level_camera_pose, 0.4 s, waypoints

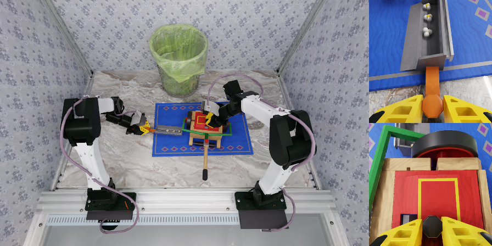R 107 758 452, -61 79 8, 13 0 99, 17. L -193 826 445, 82 57 -7, -11 2 -99, 17. Camera 853, -1 87 50, 100 1 0
R527690363439579508513500599017 L452707361582557493489502401017

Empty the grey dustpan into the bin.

R527690363439579508513500599000 L451706361582557493490502401000
